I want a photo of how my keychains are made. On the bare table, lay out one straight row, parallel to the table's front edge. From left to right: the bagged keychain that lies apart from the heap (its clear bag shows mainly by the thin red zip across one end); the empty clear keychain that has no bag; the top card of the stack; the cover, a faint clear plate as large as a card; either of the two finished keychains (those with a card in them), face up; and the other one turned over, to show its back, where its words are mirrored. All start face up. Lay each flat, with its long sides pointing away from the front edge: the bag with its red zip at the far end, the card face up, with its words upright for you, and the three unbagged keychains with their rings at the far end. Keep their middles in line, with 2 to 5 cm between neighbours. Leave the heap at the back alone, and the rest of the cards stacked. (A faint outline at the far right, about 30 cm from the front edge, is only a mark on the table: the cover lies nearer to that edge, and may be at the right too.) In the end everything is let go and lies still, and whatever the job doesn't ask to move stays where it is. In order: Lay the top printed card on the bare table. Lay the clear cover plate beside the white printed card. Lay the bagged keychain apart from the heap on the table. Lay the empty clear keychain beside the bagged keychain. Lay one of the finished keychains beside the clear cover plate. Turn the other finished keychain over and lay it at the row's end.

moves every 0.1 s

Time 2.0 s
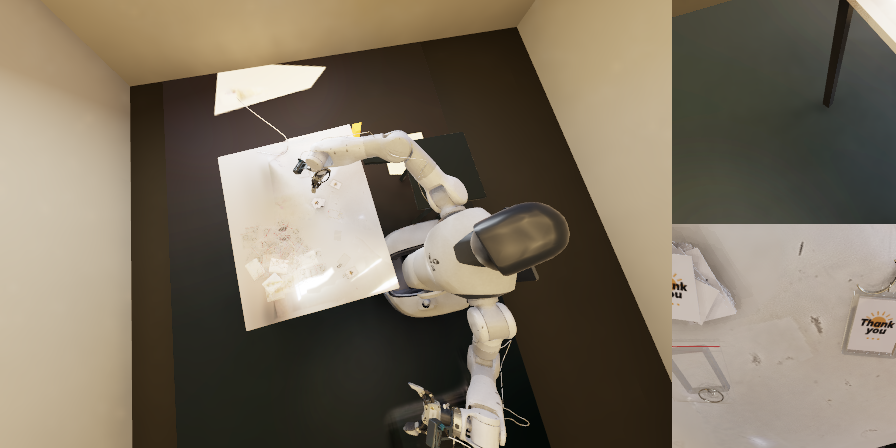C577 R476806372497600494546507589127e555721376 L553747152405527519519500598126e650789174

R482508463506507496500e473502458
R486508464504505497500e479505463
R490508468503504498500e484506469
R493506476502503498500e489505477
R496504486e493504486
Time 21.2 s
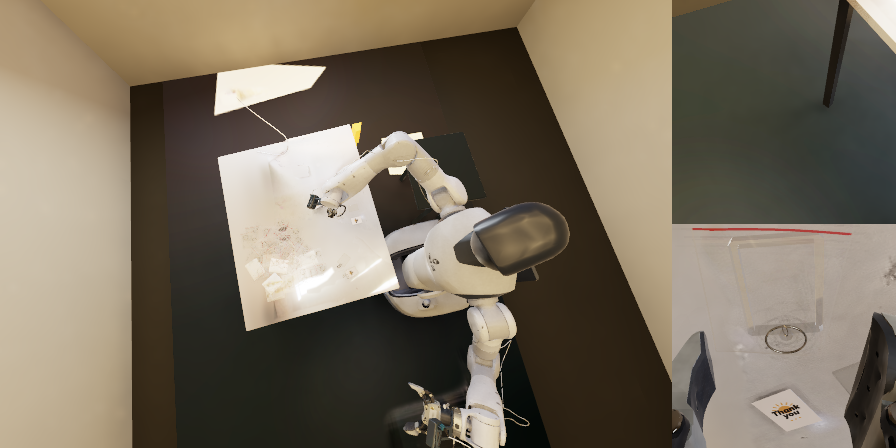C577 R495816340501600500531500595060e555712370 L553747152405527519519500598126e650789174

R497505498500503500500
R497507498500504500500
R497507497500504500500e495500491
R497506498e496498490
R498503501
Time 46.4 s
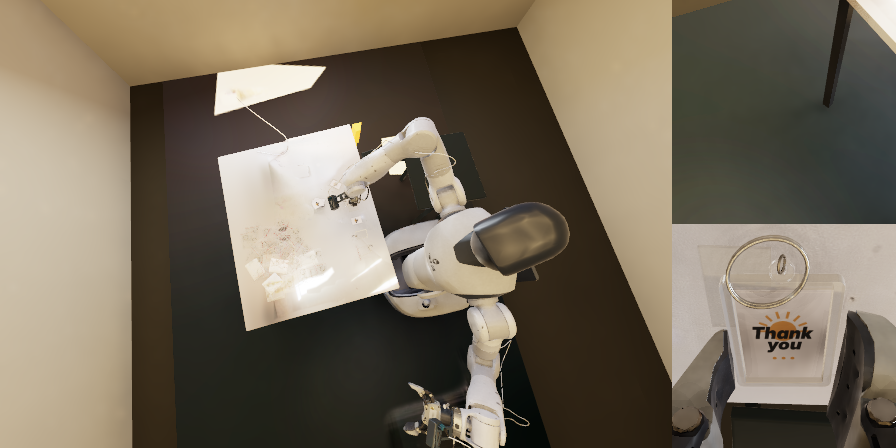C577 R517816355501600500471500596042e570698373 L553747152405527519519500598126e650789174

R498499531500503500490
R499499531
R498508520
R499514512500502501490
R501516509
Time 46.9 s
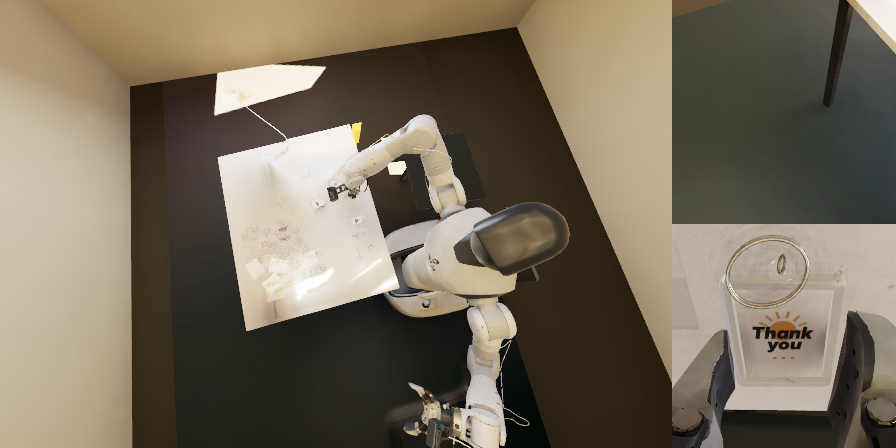C577 R516819365501600500474500597042e571700377 L553747152405527519519500598126e650789174

R500513508
R499511505
R499509502
R500508501
R499508501
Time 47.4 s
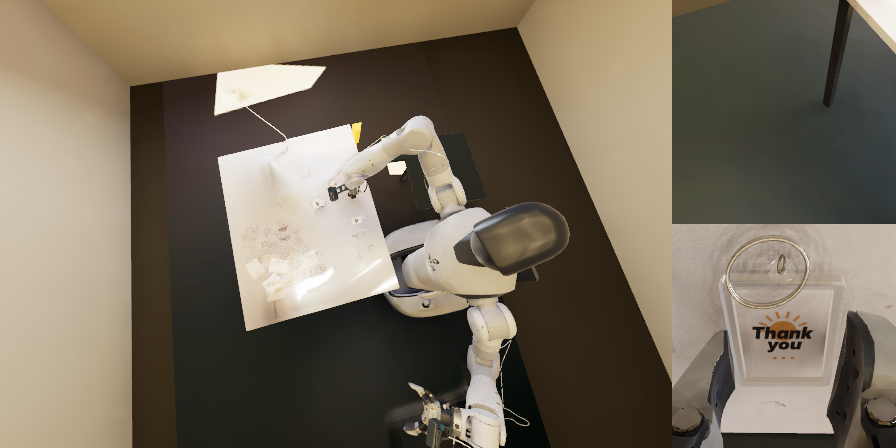C577 R517824367501600500475500597042e569702378 L553747152405527519519500598126e650789174

R499507501
R499506501
R499506501
R499504501501500500514
R499501501501500500512
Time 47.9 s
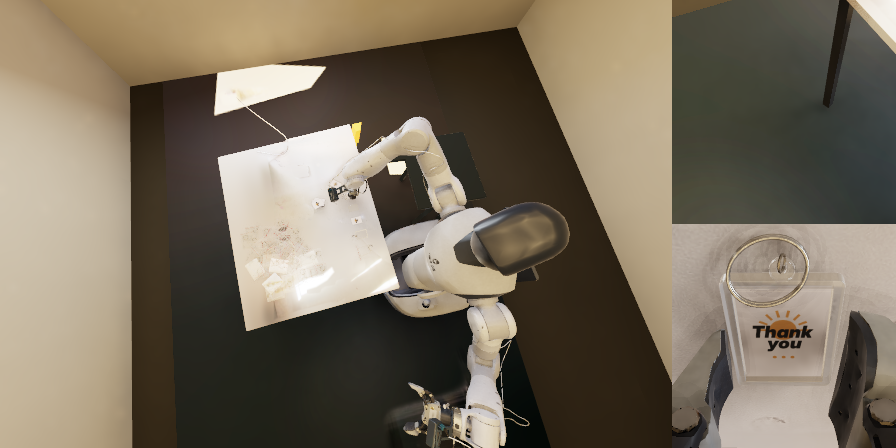C577 R517827367501600501475500597048e568704378 L553747152405527519519500598126e650789174

R498500500500500500508
hold
hold
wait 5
R500495500
R500490500
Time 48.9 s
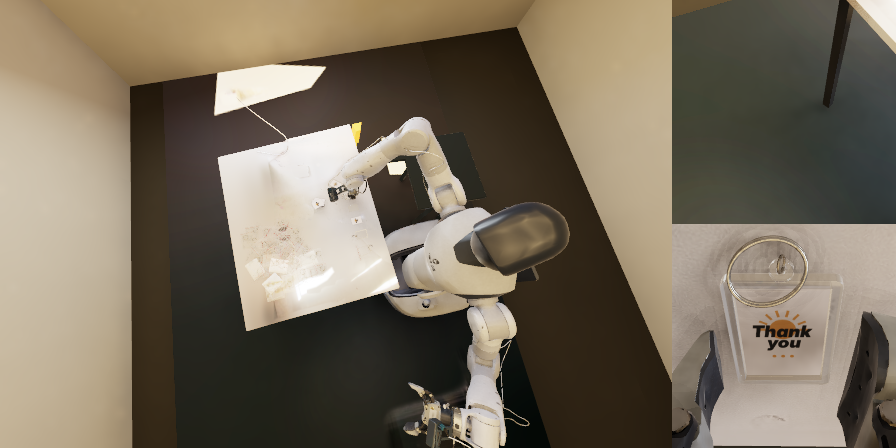C577 R516825367501600500475500597053e568704378 L553747152405527519519500598126e650789174

R496480503500504501500
R494475506500508500500
R484477513501514501500
R475482518501518501500
R473490519501519501500
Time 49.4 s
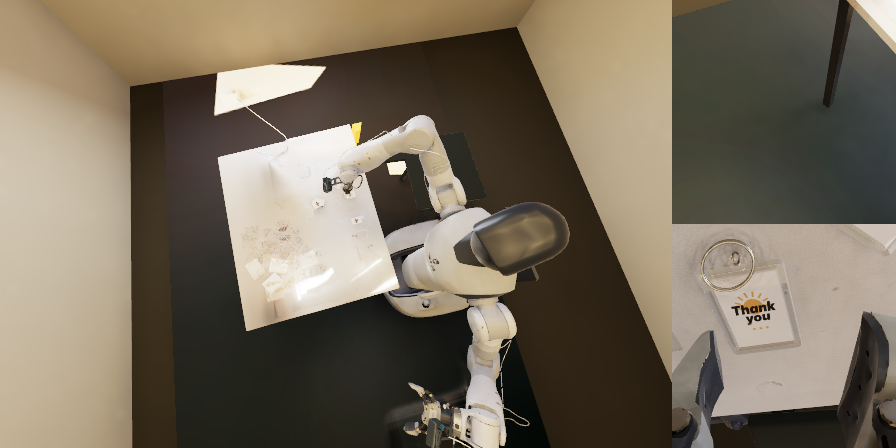C577 R510816372501600500498500600053e570702378 L553747152405527519519500598126e650789174

R474497520501520501500
R476501519500519500500
R478501517500516500500
R484501512501512500500
R488500510501511500500
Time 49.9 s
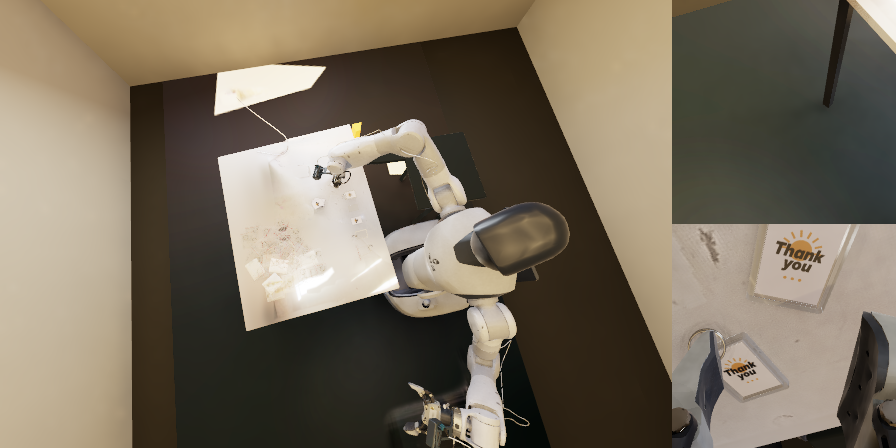C577 R500815379501600500527500596053e564707377 L553747152405527519519500598126e650789174

R489500509500511500500
R490500508501510500500
R492501506501508500500
R495503504500506500500
R497505504500505500500
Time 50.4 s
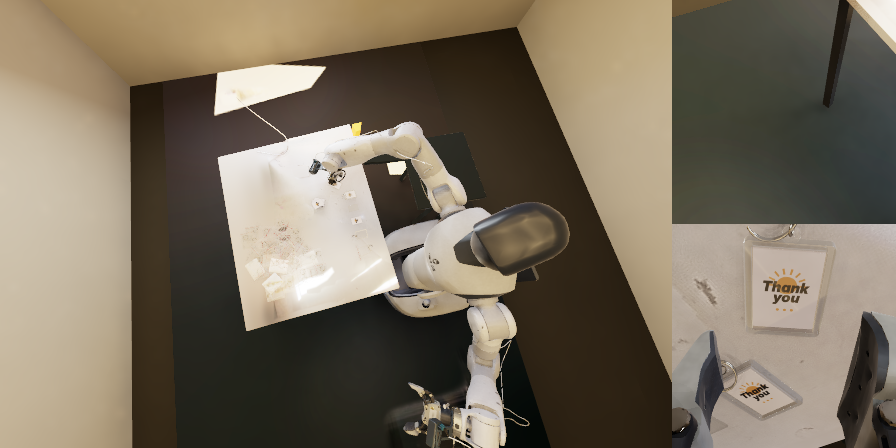C577 R496816382501600500541500591053e562710377 L553747152405527519519500598126e650789174

R498507503500504500500
R497507503501504500500
R497505502501504500500
R498502501
hold
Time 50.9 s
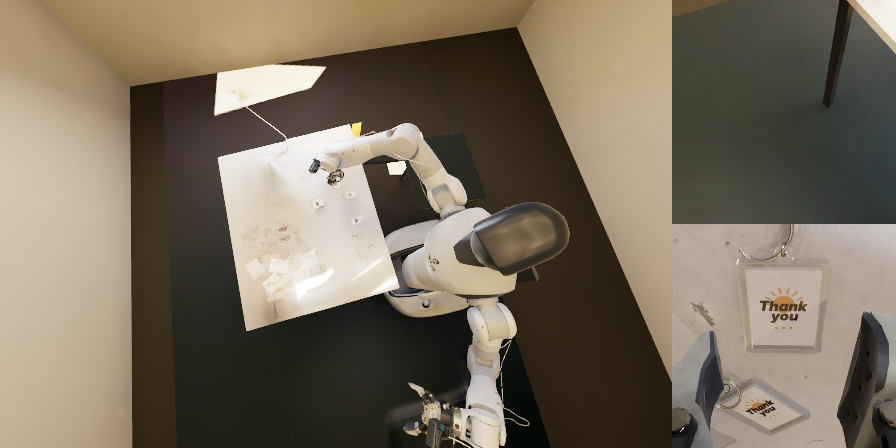C577 R495818383502600500546499589053e560712377 L553747152405527519519500598126e650789174

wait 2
R499512501
R499523500500502500500
R502521499
R501513500
R499507500
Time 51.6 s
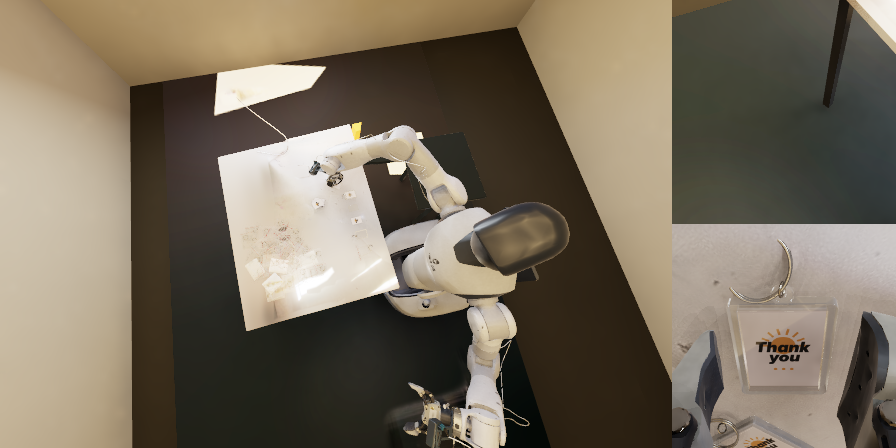C577 R495825383502600500547499588053e558716377 L553747152405527519519500598126e650789174

R500505500
R500502499500500500474
R500500499500500501474
R500500500500500500484
R501500500500500500485
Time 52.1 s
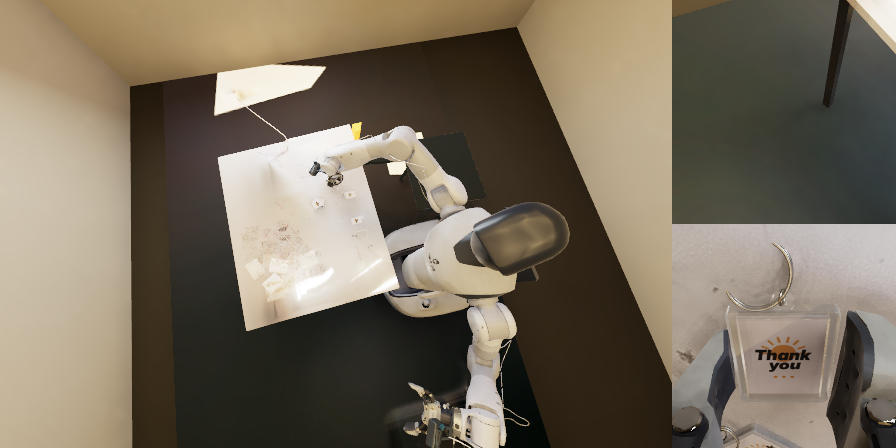C577 R495827383501600500548499588042e558716377 L553747152405527519519500598126e650789174

R500500500500500500485
R500500500500500500485
R501495500
R500490500
R499479500
R500471500
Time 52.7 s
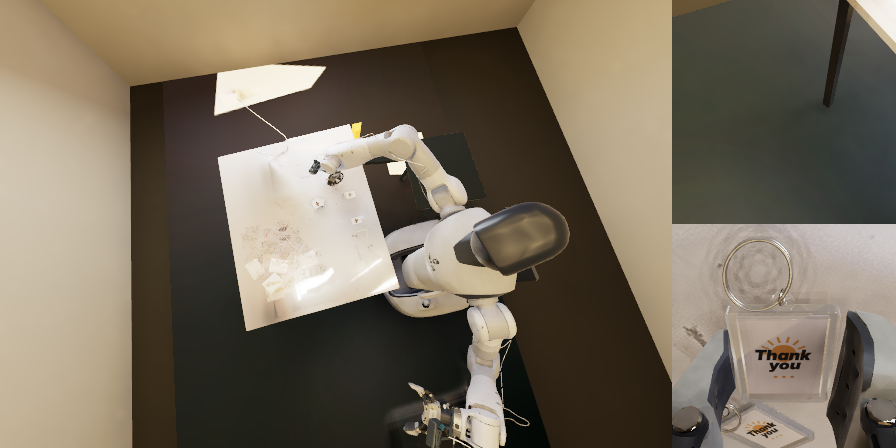C577 R495821383502600500548499588042e559714377 L553747152405527519519500598126e650789174

R499480500
R499493501
hold
hold
hold
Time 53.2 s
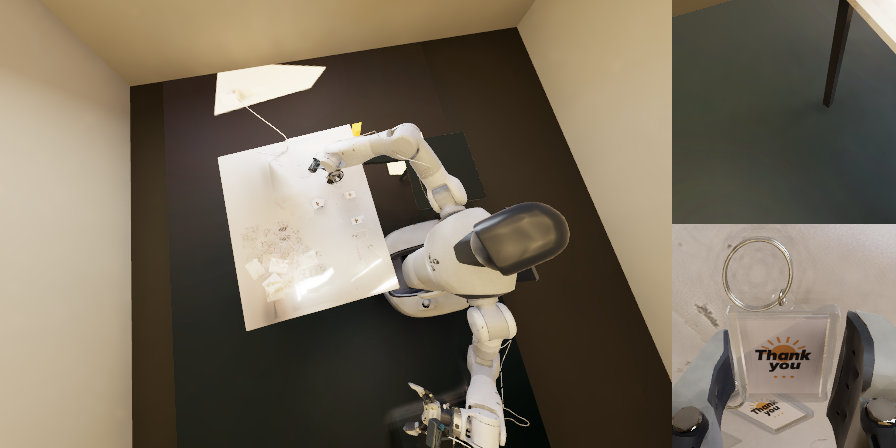C577 R495818383501600500548499588042e561711377 L553747152405527519519500598126e651789174

R502498493500501500490 L500500500500500500460
R503496486500503500490 L500500500500500500460
R504492474500504500490 L500500500500500500460e518490496
R504490467500504500490 L500500500500500500460e524486495
R505489464499504501490 L501504499500500498460
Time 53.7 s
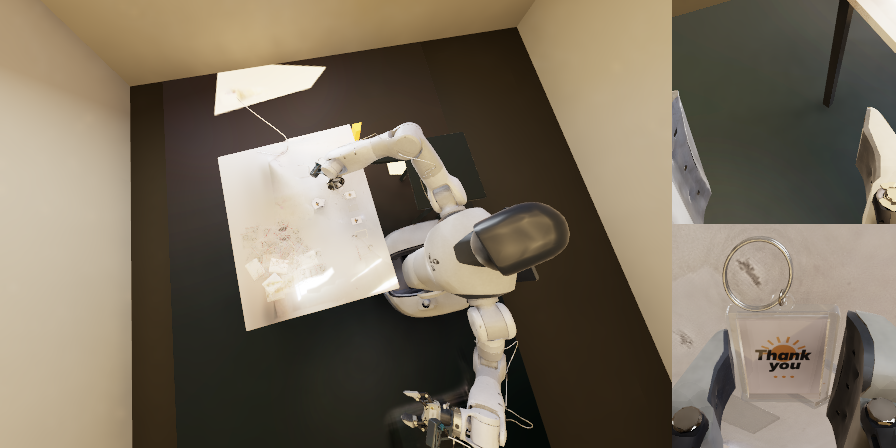C577 R497815373502600500554499584042e562708375 L553747152406527519519500598060e655786173

R506490465499504501490 L500500500500500500460
R506489464500504500490 L500498500500500501474e519487497
R505489464500504500490 L500499500500500501488e522485496
R505490464500504500490 L500503500
R506490465500504500490
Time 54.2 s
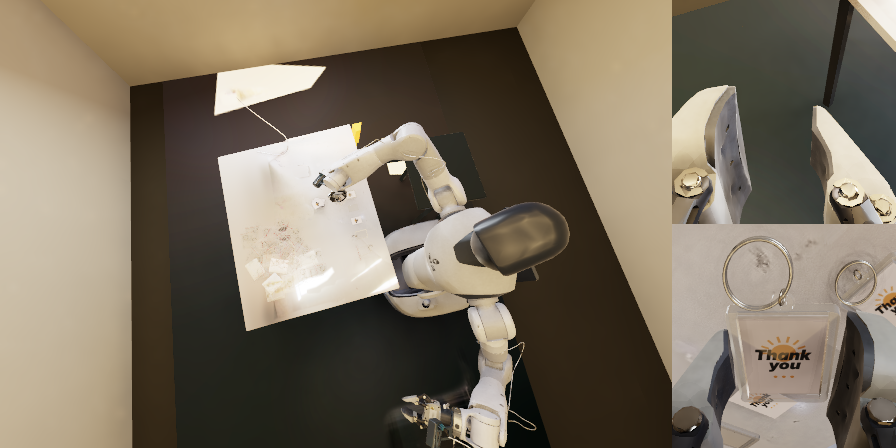C577 R501810355502600500562499578042e563703372 L553747152405527519519500598027e659784172

R506490465500504501490e500484478
R506489465500504501490e500481472 Le512490497
R506490468501504500490 Le512490497
R506491468501504500490
R506490466500504500490e501484468
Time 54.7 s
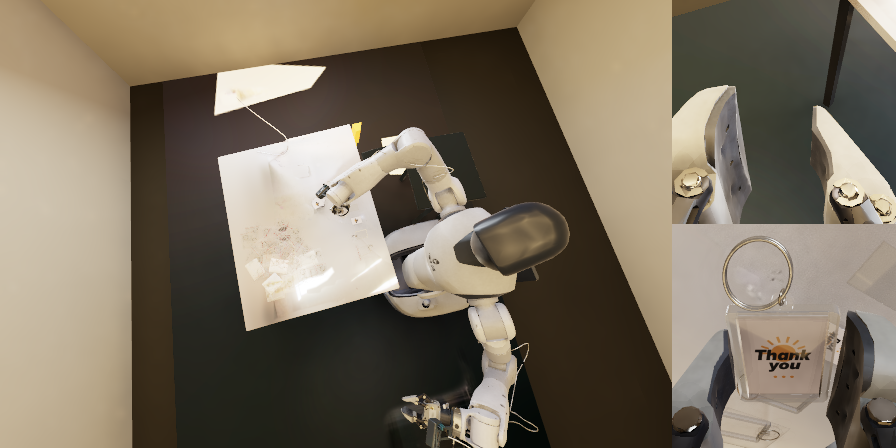C577 R504806337502600499569499572042e563697361 L553747152405527519519500598027e662782172

R506489466500504500490e503481461
R504491473502504501490
R503495483
R504495485501502500490e504491474
R503495484500503500490e505490469
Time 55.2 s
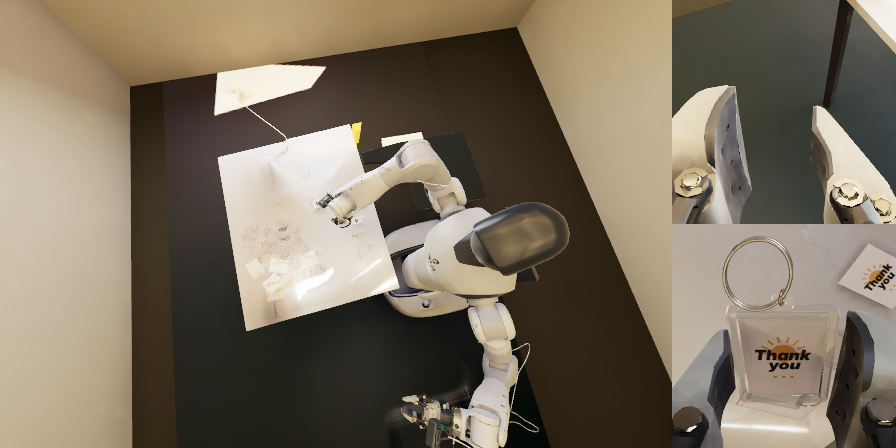C577 R506802326502600499574499568042e564691348 L553747152405526519519500598027e663781172

R502495487501502501490
R502496490501502500490
R502497491501502500490
R500497492e505496477 Le504496499
R500498495e505496477 Le504496499
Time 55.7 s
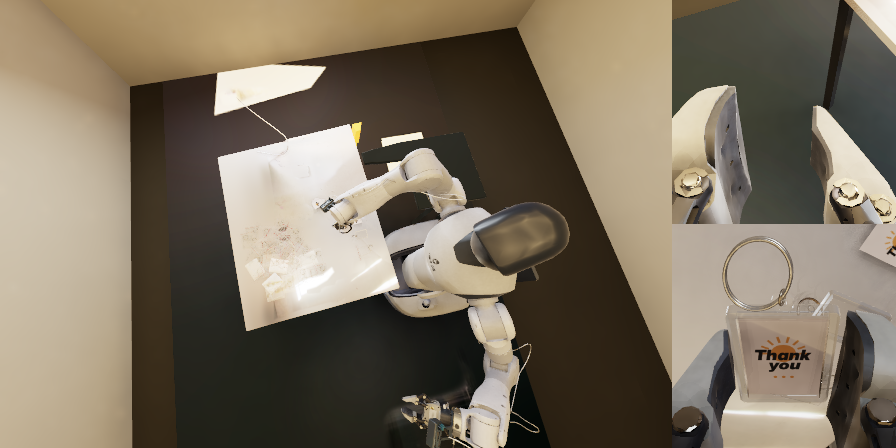C577 R508801319502600500576499565042e566688337 L553747152405526519519500598027e663781171

R499498499501501501490
R499498497
R500498495500502500490
R501498495e504498482
R500498495500501501490e505498479
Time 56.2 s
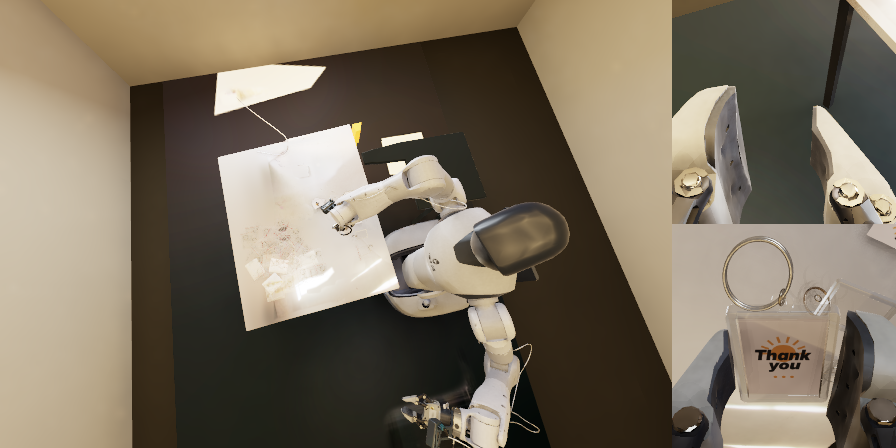C577 R508800317502600499578499563042e568688332 L553747152405526519519500598027e664780171

R498498499
hold
hold
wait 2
L499501501501500500500e500500500
L496504503504501500500e499502501
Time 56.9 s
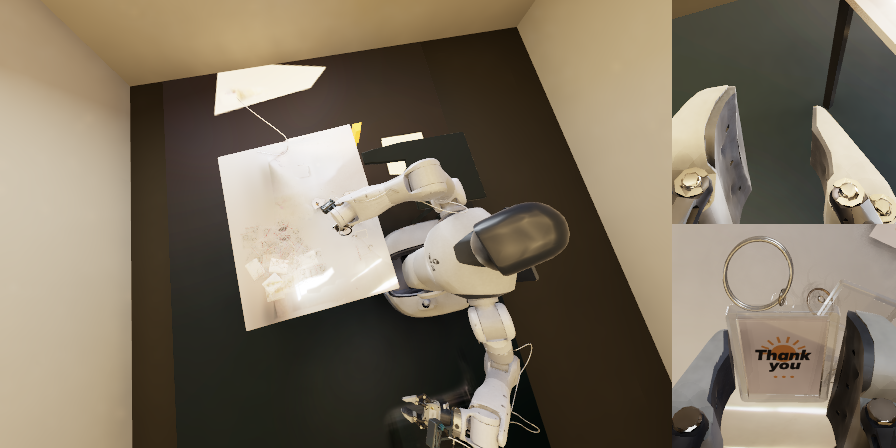C577 R508800317501600500578499563042e568687329 L553747152405526519520499598027e664781172

L492509507507502500500e497505502
L487513509511502501500e495508505
L483516513515503502500e493511507
L479520517518503502500e491513508
L475523521521504501500e489514509
